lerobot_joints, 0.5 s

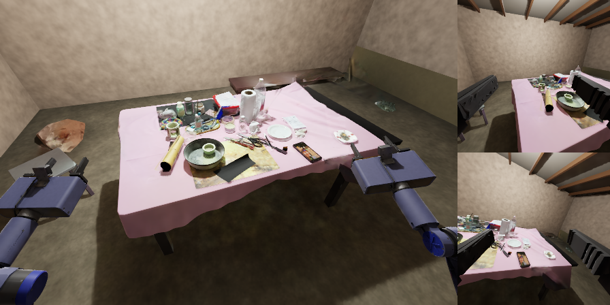R joints -89 67 107 -134 22 29 -9, 590 -426 391, 99 1 12, -2 -96 29, 82. L joints 79 92 -80 -123 22 30 -18, 518 437 385, 100 1 8, 1 -100 2, 82. Base. Camera 130 -1 766, 75 0 -66, 0 -100 0
{"right_j1.pos": -89.4, "right_j2.pos": 67.0, "right_j3.pos": 107.4, "right_j4.pos": -134.2, "right_j5.pos": 21.7, "right_j6.pos": 29.4, "right_j7.pos": -9.2, "right_grip.pos": 100, "left_j1.pos": 79.1, "left_j2.pos": 91.8, "left_j3.pos": -79.5, "left_j4.pos": -123.1, "left_j5.pos": 22.1, "left_j6.pos": 29.6, "left_j7.pos": -17.6, "left_grip.pos": 100, "forward.pos": 0.0, "left.pos": 0.0, "turn_left.pos": 0.0}

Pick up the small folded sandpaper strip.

{"right_j1.pos": -89.4, "right_j2.pos": 67.0, "right_j3.pos": 107.4, "right_j4.pos": -134.2, "right_j5.pos": 21.7, "right_j6.pos": 29.4, "right_j7.pos": -9.2, "right_grip.pos": 100, "left_j1.pos": 79.1, "left_j2.pos": 91.9, "left_j3.pos": -79.5, "left_j4.pos": -123.1, "left_j5.pos": 22.1, "left_j6.pos": 29.6, "left_j7.pos": -17.6, "left_grip.pos": 100, "forward.pos": 24.9, "left.pos": -6.4, "turn_left.pos": 1.0}
